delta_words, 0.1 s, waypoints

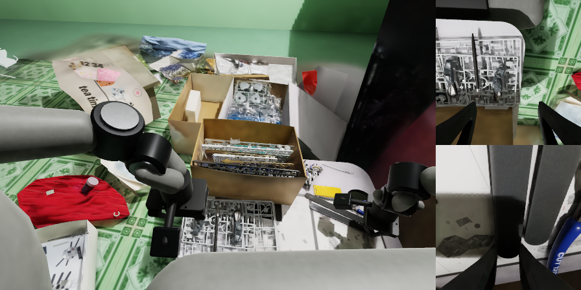R 425 600 243, 16 98 -9, 48 0 88, 21. L -76 432 208, -1 100 0, -100 -1 6, 60. Base. Camera 615, 0 72 69, 100 1 0

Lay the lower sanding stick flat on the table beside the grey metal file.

R left 3 up 3 away 2 tipaway 0 close 7 L right 0 tipaway 0 B500500500
